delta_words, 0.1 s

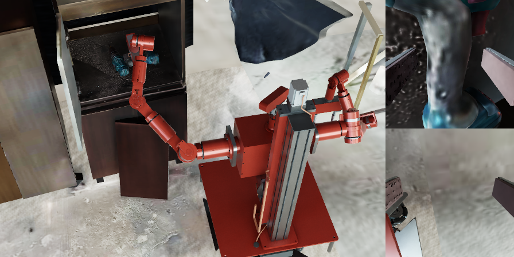R 694 2370 2021, 1 100 0, 98 -1 19, 94. L -284 1997 2094, -9 87 48, -28 -49 83, 67. Base. Head 33 13. Camera 2032, 0 77 64, 100 0 0

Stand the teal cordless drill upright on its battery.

R right 0 L down 5 away 2 tipaway 0 close 40 B500500500 E499500
